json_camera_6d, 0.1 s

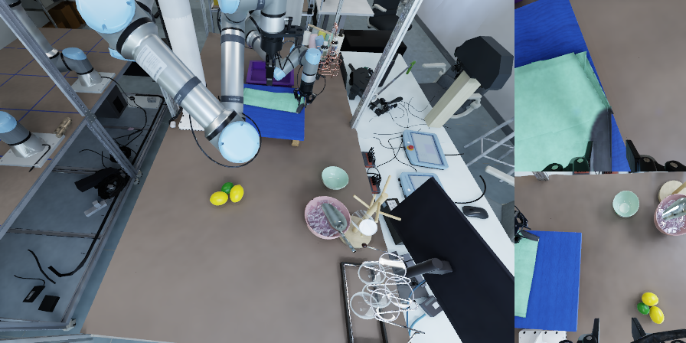R 47 -348 827, -1 57 82, -7 82 -57, 42. L 280 -412 1355, -1 57 82, 89 38 -26, 41. Camera 1000, 1 -57 -82
{"right": {"position": [0.047, -0.348, 0.827], "rotation": [0.997, 0.065, -0.036, -0.074, 0.819, -0.570], "gripper": 0.042}, "left": {"position": [0.280, -0.412, 1.355], "rotation": [0.461, -0.726, 0.510, 0.888, 0.381, -0.260], "gripper": 0.041}}

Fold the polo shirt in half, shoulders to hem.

{"right": {"position": [0.047, -0.347, 0.826], "rotation": [0.997, 0.066, -0.038, -0.075, 0.819, -0.569], "gripper": 0.042}, "left": {"position": [0.279, -0.411, 1.362], "rotation": [0.456, -0.728, 0.512, 0.890, 0.378, -0.256], "gripper": 0.042}}
